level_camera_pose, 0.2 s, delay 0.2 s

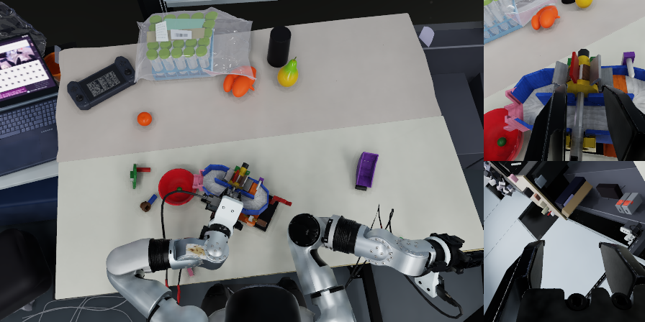R 445 737 95, 91 39 14, -38 65 66, 45. L -28 854 243, 24 40 89, 92 20 -34, 25. Camera 1021, -1 93 36, 100 1 0
R611684274591539514462565566045 L493714311524540589592520466025

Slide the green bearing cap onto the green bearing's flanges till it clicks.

R611682274598505520492599512045 L482707312549501587581462455036
